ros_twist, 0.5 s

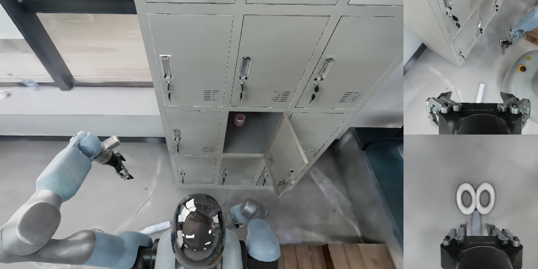R 314 -233 14, 0 -1 -100, -89 -45 0, 42. L 370 335 790, 14 -26 -96, -85 -52 1, 103. Camera -101 -7 1778, 56 1 -83, 2 -100 0

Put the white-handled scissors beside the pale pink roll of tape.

right_twist: {linear: {x: 0.000, y: 0.001, z: -0.004}, angular: {x: 0.00, y: 0.00, z: 0.00}}
right_gripper: {position: 0.042}
left_twist: {linear: {x: 0.000, y: 0.000, z: 0.000}, angular: {x: 0.00, y: 0.00, z: 0.00}}
left_gripper: {position: 0.103}
